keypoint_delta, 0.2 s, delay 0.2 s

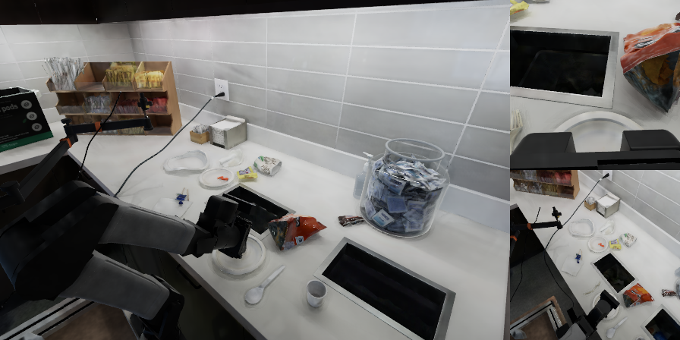R -48 558 521, 41 61 67, 84 2 -54, 11. Camera 575, -1 49 87, 100 2 0

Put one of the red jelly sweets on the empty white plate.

R499500497492488516517487501
